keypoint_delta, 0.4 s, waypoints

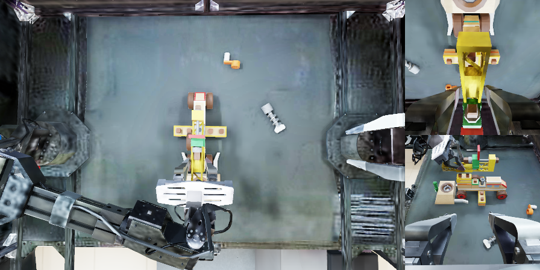R 262 380 -4, -80 60 0, 0 0 100, 43. L -23 520 -42, 0 87 50, -100 -1 1, 31. Camera 700, -2 100 4, 100 2 0

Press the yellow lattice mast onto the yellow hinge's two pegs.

R491509500505507497505506506 L500508498530500500470500500
